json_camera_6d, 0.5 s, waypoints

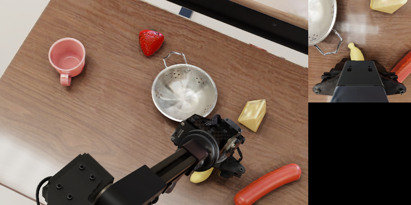R 83 100 773, 0 37 93, 92 37 -15, 39. Camera 771, 0 -36 -93
{"arm": {"position": [0.083, 0.100, 0.773], "rotation": [0.401, -0.850, 0.340, 0.916, 0.374, -0.146], "gripper": 0.039}}

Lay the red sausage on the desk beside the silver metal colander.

{"arm": {"position": [0.099, 0.090, 0.732], "rotation": [0.508, -0.796, 0.330, 0.861, 0.475, -0.181], "gripper": 0.050}}
